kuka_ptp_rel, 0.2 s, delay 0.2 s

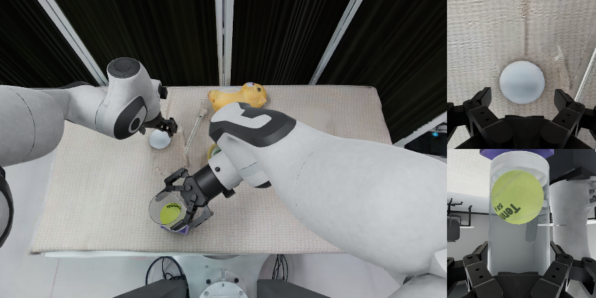R joints 28 11 -2 -140 75 102 -14, 281 132 197, -51 80 -31, -84 -53 1, 72. L joints 30 29 -32 -123 27 145 -61, 562 215 60, 0 0 -100, -11 -99 0, 85. Camera 179 1 848, 38 -1 -92, 0 -100 1

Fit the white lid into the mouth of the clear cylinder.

R: GRIP(32.3)
L: PTP_REL {A1 -1.20, A2 1.95, A3 1.50, A4 0.82, A5 1.48, A6 1.11, A7 -0.93}
L: GRIP(84.6)
